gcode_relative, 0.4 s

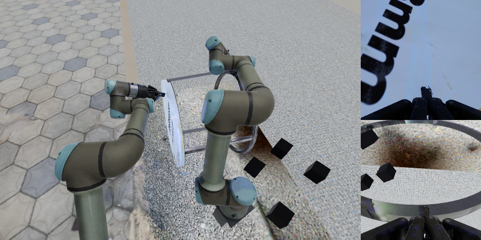R 519 -686 617, -22 -59 -78, 95 -30 -4, 0. L 665 -232 577, -14 -87 -48, 99 -16 -1, 1. Camera -69 118 1321, 53 -34 -77, -54 -84 0

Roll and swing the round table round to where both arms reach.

T1 G91 G1 X0.0 Y0.0 Z0.0 A0.0 B0.0 C0.0 S0.0
T2 G91 G1 X0.1 Y0.6 Z0.3 A0.0 B0.0 C0.0 S0.4
